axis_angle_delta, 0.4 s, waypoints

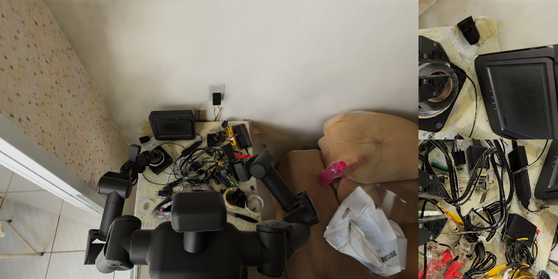R 447 -93 52, 41 35 -84, 53 -84 -9, 30. L 495 295 75, 76 -22 -62, -28 -96 0, 19. Camera -87 -43 1302, 48 2 -87, 3 -100 0

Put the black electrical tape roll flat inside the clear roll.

right position: 0.0 0.0 0.0; gripper: 3.0
left position: -0.1 0.0 -0.5; rotation: -0.78 0.19 -0.59 0.2; gripper: 0.0
